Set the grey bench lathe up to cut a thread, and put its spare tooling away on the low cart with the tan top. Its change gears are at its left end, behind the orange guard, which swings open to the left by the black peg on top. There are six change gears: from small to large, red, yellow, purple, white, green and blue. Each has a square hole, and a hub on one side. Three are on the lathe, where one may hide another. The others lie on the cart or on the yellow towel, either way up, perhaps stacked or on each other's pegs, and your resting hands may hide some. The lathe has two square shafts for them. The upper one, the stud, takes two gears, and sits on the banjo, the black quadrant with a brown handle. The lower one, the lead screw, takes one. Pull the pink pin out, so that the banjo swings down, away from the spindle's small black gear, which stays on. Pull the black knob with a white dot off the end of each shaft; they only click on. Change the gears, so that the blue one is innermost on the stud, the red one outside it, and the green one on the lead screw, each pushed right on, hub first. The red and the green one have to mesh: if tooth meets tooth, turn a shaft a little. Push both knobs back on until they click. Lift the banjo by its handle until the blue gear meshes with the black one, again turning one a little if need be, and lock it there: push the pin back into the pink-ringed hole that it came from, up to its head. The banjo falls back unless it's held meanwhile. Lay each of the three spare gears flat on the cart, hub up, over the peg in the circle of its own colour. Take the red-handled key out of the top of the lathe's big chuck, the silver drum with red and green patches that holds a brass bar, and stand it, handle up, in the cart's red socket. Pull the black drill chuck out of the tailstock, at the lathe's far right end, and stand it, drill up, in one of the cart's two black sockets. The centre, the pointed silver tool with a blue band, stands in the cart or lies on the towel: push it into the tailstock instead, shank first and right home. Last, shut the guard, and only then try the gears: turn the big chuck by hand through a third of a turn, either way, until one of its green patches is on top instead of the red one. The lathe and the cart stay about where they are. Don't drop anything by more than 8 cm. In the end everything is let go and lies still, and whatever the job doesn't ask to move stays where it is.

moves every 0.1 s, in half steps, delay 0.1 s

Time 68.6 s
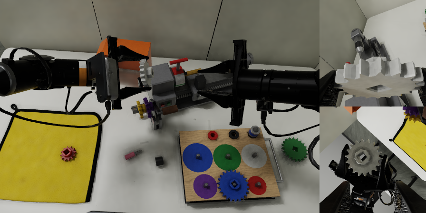C559 R520605329420544541503571430038 L497615340594528519506542409067

R496500496 L572482450510528494490
R496500496 L537488472506516496490
R498500496 L515492485502508498490
L504494492
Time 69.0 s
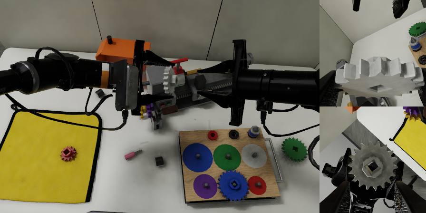C559 R520605329420544541503571430038 L508613334597525508495546412067

L502496492
L502496492
L502496492
L502496492
L502496492
